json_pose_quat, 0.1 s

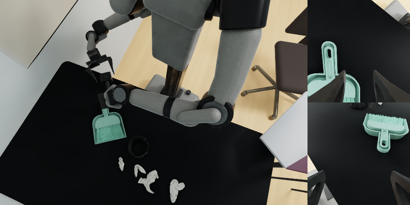R 240 -253 93, 45 75 -48, 86 -52 -1, 89. L 318 -128 122, -25 -28 -93, -73 68 -1, 37. Base. Camera 468 176 868, -29 -18 -94, -52 85 0
{"right": {"position": [0.240, -0.253, 0.093], "rotation": [0.254, -0.749, -0.422, -0.444], "gripper": 0.089}, "left": {"position": [0.318, -0.128, 0.122], "rotation": [0.172, 0.392, -0.900, 0.079], "gripper": 0.037}, "base": [0.000, 0.000, 0.000]}

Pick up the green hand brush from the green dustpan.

{"left": {"rotation": [0.172, 0.393, -0.900, 0.080]}, "base": [0.010, 0.000, -0.002]}
